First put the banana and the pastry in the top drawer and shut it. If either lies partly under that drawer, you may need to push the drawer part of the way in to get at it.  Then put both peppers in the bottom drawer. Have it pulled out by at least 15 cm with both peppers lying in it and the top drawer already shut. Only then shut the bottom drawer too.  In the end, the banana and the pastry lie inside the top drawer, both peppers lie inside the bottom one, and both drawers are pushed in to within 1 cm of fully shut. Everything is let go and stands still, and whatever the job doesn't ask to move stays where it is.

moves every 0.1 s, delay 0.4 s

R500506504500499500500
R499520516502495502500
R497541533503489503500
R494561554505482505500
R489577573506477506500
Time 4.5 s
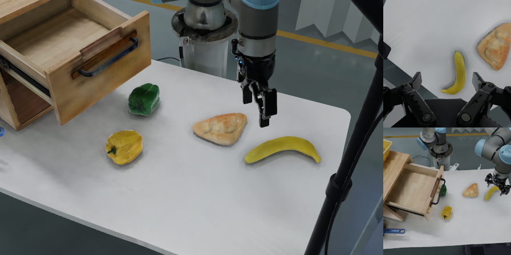C548 R538688424507599487530486406089

R485586587507474506500
R481585593508473506500
R480575589507475505500
R483558572506480504500
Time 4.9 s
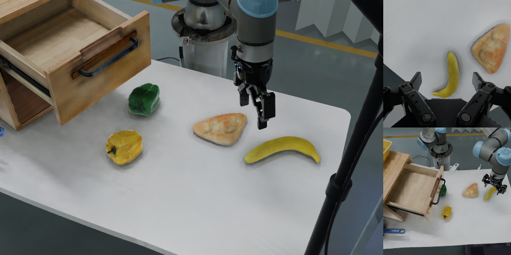C548 R538696431505599490537489408089

R488538550504487503500
R493521530502492502500
R496510516501496501500
R498504507
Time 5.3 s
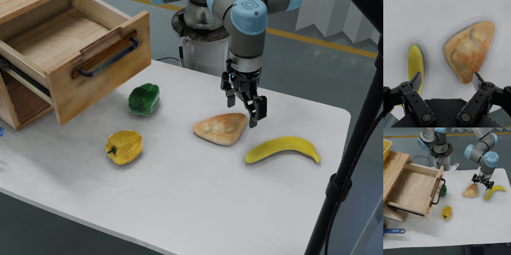C548 R534716451502600497556497417089

R499501503
hold
hold
hold
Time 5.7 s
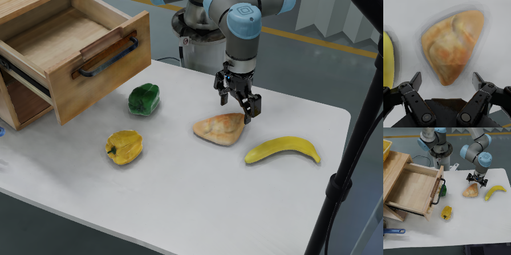C548 R532724461500600500563500422089

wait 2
R501506499
R501512500
R501514500
R500519501
R500521501
R500519501
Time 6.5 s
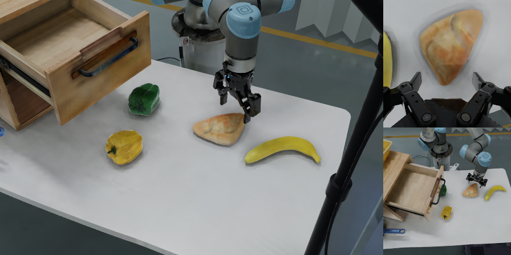C548 R532724461500600500564500423089

R500518501
R500517501
R500515500
R500513500
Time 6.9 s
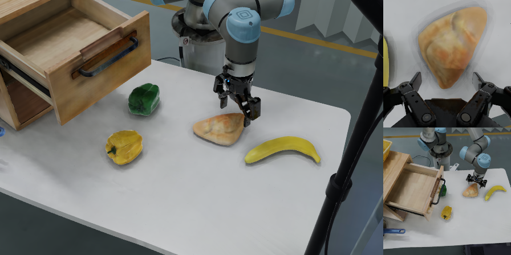C548 R532728461500600500564500423089

R500510500
R500508501
R500506501
R500504501
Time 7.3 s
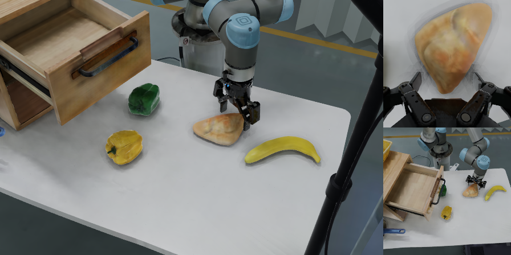C548 R532731461500600500564500423089

R499503501500500500460
R499503501500500500460
R499502501500500500460
hold
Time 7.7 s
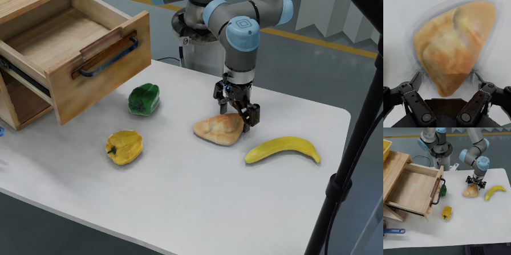C548 R532733461500600500564500423089

R500501500501500500460
R500500500501500500460
R500500500501500500460
R500499499500500500460
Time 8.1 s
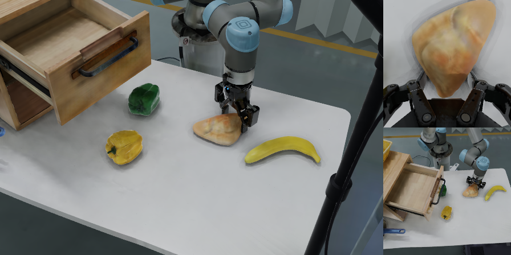C548 R532733462500600500564500423071

hold
hold
hold
hold
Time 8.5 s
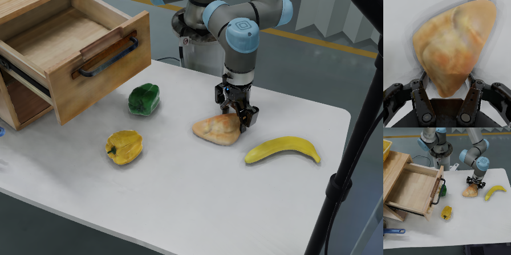C548 R532734462500600500564500423068

R501489499
R500478499
R496460499
R492444498
R483431497
R476422496
R470416495
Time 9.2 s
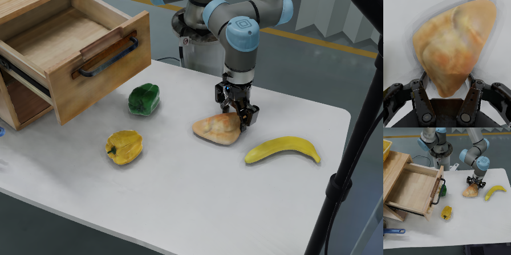C548 R532732461500600500564500423067

R475435496
R473433496
R472431495
R468424494
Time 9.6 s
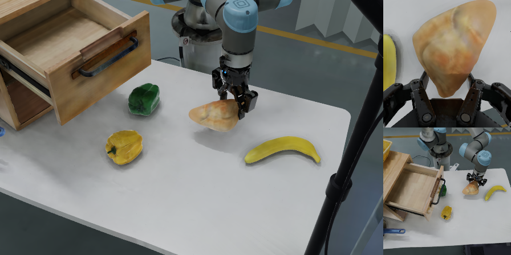C548 R529717461500600500564500423067

R464419495
R461416496
R469435498
R465437501
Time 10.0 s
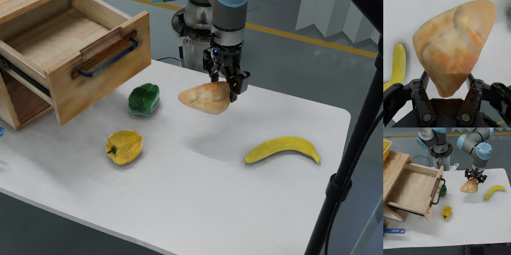C548 R522700459500600500564500423067

R461437503
R453434506
R446431508
R439431512
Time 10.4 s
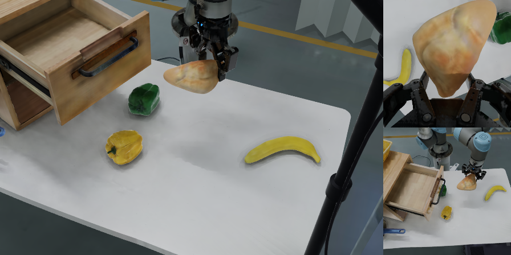C548 R514682458500600500564500423067

R452448511
R449450513
R445453516
R438451519
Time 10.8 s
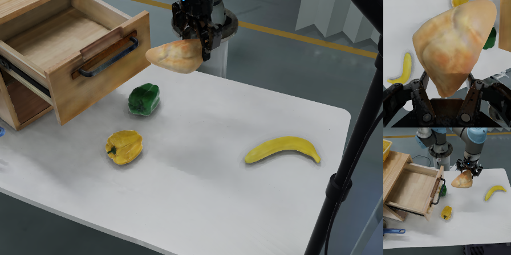C548 R503666459500600500564500423067

R431449522
R427448524
R444460519
R443460519
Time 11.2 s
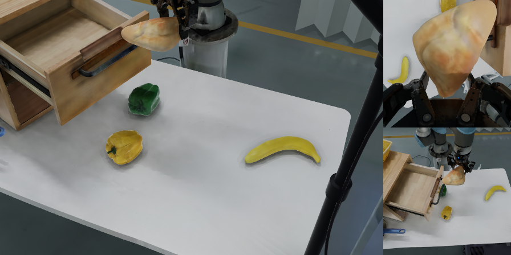C548 R491654462500600500564500423067

R441460520
R435456521
R429453523
R445463518
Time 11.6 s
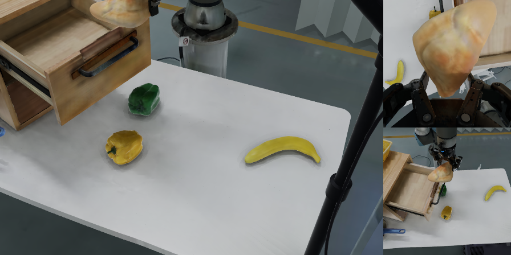C548 R475642467500600500564500423067

R462475513
R478486508
R489493504
R495497502
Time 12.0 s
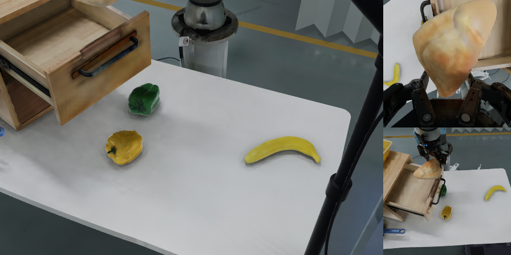C548 R460631472500600500564500423067

R498499501
hold
hold
hold
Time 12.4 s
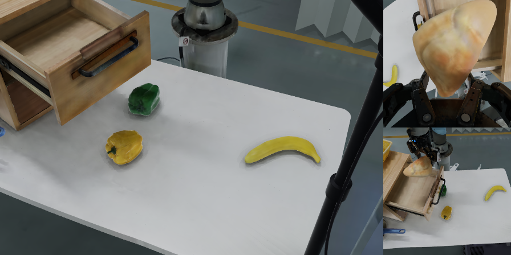C548 R453627475500600500564500423067

R496511496
R484538488
R467574481
R451611479
R457597484
R453611491
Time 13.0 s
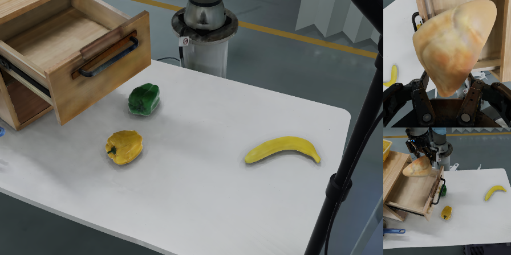C548 R452627475500600500564500423067

R456610499
R462597503
R473572505
R483545504
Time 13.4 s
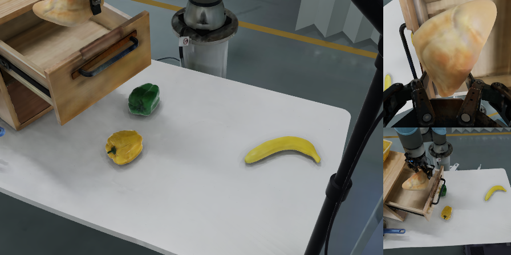C548 R443647470500600500564500423067

R491525503
R496512502
R499506501
R500503501
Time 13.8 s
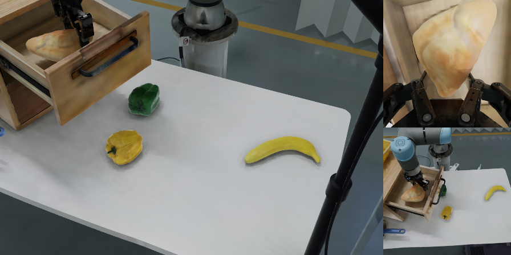C548 R434670470500600500564500423067

R500502501
hold
hold
hold
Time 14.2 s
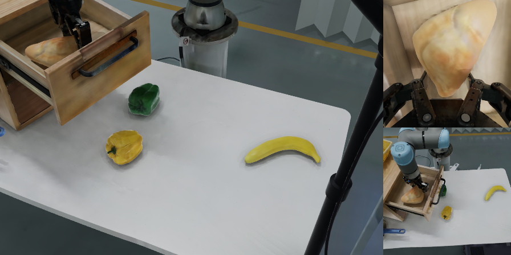C548 R432674470500600500564500423067

hold
hold
R500504499
R500510499
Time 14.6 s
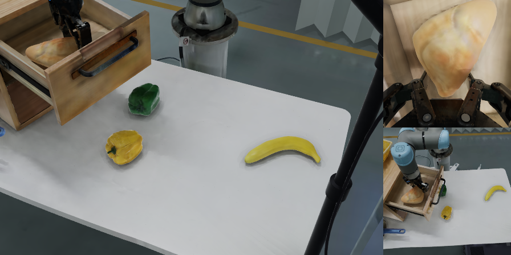C548 R432675471500600500564500423067

R500511499
R500512500
R500510500
R500508500
R500505500500500500515
R500504500500500500515
R500502500500500500515
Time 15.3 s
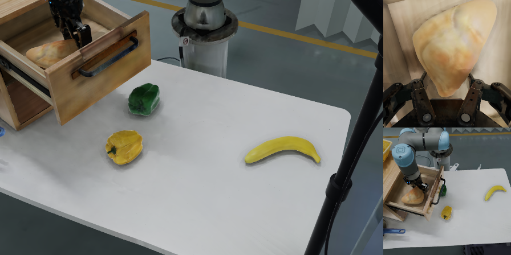C548 R432677471500600500564500423067

R500502500500500500515
R500501500500500500513
hold
R500489500
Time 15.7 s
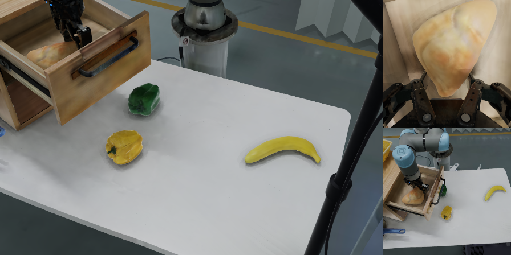C548 R432678471500600500564500423068

R500478500
R504460499500503500500
R508443499500506500500
R518434498500514500482
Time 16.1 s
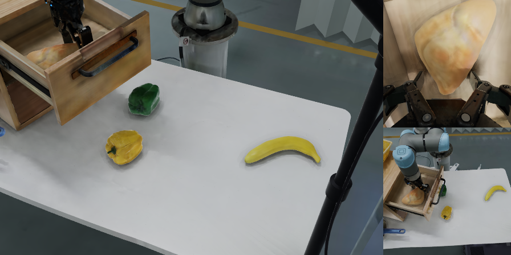C548 R432678471500600500564500423082

R528429497500521500482
R536428496500526500482
R541428495500530500490
R545428494499532501495
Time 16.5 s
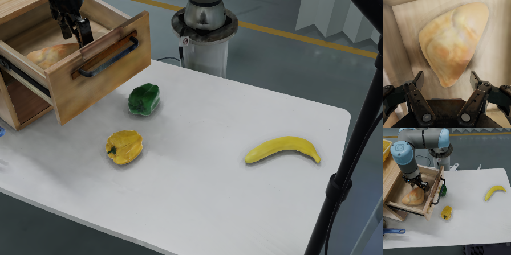C548 R433671471500600500562500422082

R547427494499533501500
R536444495499525501500
R525460497499517500500
R515476499500510500500
